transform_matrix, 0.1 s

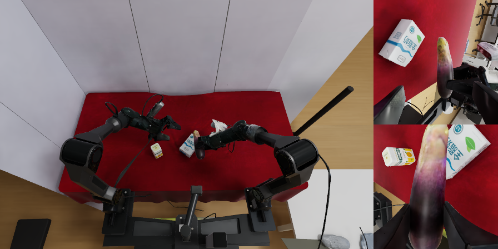R 211 -69 149, 4 69 -73, 13 -72 -68, 37. L 262 59 196, 1 -79 -62, 16 -61 78, 83. Camera -186 2 1013, 51 -1 -86, -2 -100 0
right matrix: 0.991 0.127 0.038 0.211 0.066 -0.725 0.686 -0.069 0.115 -0.677 -0.727 0.149; gripper: 0.037
left matrix: 0.987 0.159 0.008 0.262 0.105 -0.607 -0.788 0.059 -0.120 0.779 -0.615 0.196; gripper: 0.083

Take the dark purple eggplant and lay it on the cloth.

right matrix: 0.987 0.154 0.043 0.216 0.070 -0.655 0.753 -0.052 0.144 -0.740 -0.657 0.162; gripper: 0.000
left matrix: 0.986 0.167 -0.008 0.266 0.093 -0.587 -0.804 0.049 -0.138 0.792 -0.594 0.195; gripper: 0.082
